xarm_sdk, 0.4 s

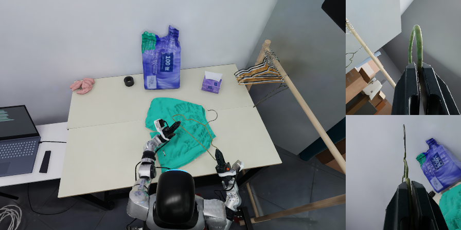R 259 -177 208, 81 39 44, 57 -38 -72, 5. L 390 6 225, 36 -62 70, -63 39 67, 3. Camera -93 5 1058, 53 3 -85, 6 -100 0
right.set_servo_cartesian([258.6, -176.9, 207.5, -58.9, -32.2, -82.1])
right.set_gripper_position(48)
left.set_servo_cartesian([390.1, 5.7, 224.6, 43.8, -14.6, 45.1])
left.set_gripper_position(33)

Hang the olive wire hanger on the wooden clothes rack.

right.set_servo_cartesian([258.8, -177.7, 208.2, -58.5, -32.6, -82.4])
right.set_gripper_position(0)
left.set_servo_cartesian([391.2, 5.6, 226.3, 43.9, -15.3, 45.6])
left.set_gripper_position(309)
